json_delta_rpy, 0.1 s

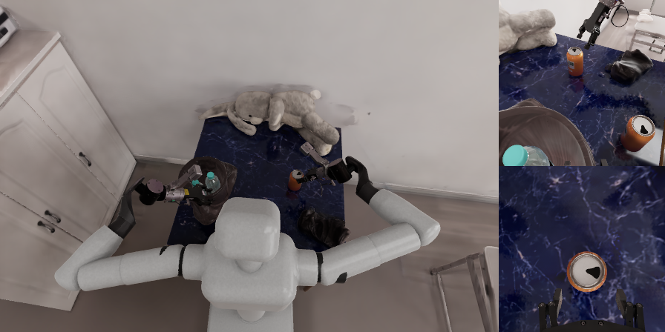R 466 -229 155, 41 37 -83, 67 -74 0, 70. L 308 178 237, 31 -70 -65, -91 -40 0, 40. Camera -195 -17 1263, 54 3 -84, 5 -100 -1

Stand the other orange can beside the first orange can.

{"right": {"grip": 1.00}, "left": {"position": {"x": 0.9, "y": 1.1, "z": 15.9}, "rotation": {"roll": -0.1, "pitch": -0.1, "yaw": 0.2}, "grip": 0.62}}
